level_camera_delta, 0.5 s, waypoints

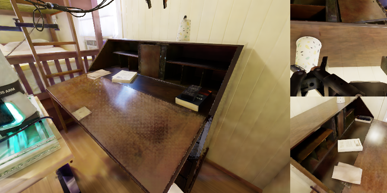R 65 -121 770, 25 85 46, -82 -7 57, 84. Camera 294, 0 47 88, 100 -1 0

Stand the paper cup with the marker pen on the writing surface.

R661495519507489486500
